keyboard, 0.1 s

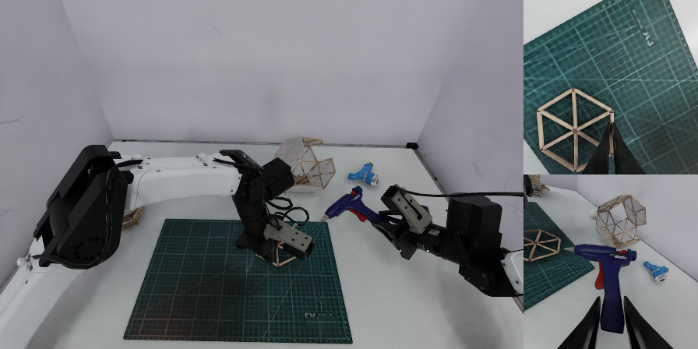R 281 491 413, -52 42 74, 69 -31 66, 30. L 27 554 352, 28 94 -19, -50 -2 -87, 4. Camera 589, 1 65 76, 100 -2 0

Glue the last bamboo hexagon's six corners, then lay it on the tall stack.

R> d5 f2 s1 k1 e4 j1 x30 L> a11 r8 w5 q4 x4
